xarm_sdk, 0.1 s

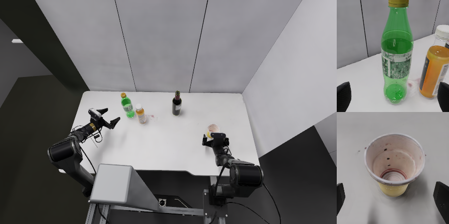R 310 -309 81, 81 1 -59, 1 -100 0, 98. L 399 299 165, 77 -56 -30, -58 -82 2, 98. Camera -103 -50 1068, 50 1 -86, 3 -100 0
right.set_servo_cartesian([309.8, -308.5, 81.5, -179.9, -54.1, 0.7])
right.set_gripper_position(843)
left.set_servo_cartesian([398.7, 298.8, 164.8, 177.0, -72.3, -32.5])
left.set_gripper_position(838)

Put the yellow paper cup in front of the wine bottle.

right.set_servo_cartesian([343.3, -310.6, 62.3, -179.9, -55.6, 0.7])
right.set_gripper_position(850)
left.set_gripper_position(846)
